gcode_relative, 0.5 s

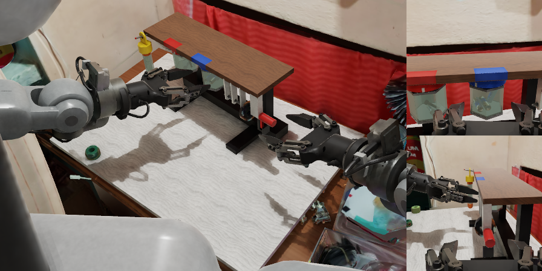R 462 -200 168, 67 70 -26, 72 -69 0, 72. L 608 -34 169, 63 -73 -25, -76 -65 0, 69. Camera -123 -199 736, 69 16 -70, 12 -99 -12

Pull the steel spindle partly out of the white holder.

T1 G91 G1 X0.5 Y-1.3 Z0.6 A0.0 B0.0 C0.0 S72.7
T2 G91 G1 X-0.9 Y1.6 Z1.1 A0.0 B0.0 C0.0 S68.8
